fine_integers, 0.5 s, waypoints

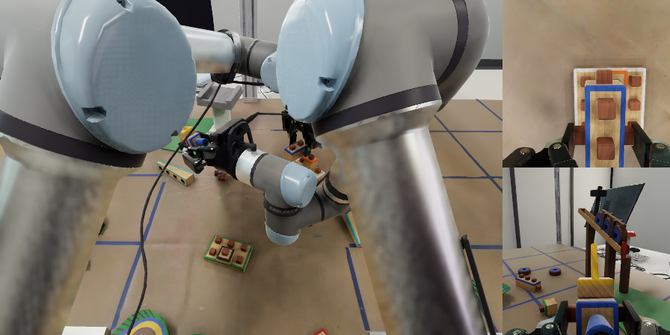R 485 126 178, 60 79 -11, 80 -61 3, 53. L 566 -156 96, 0 -1 -100, -78 -63 1, 54. Camera -67 -31 587, 74 2 -67, 2 -100 -1
48542,12566,17778,-17684,-9060,-16139,5344,56553,-15586,9564,28256,-13499,69,5420

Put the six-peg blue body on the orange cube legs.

48518,12587,17806,-17683,-9054,-16143,1399,56063,-16608,9391,28427,-13327,89,1403
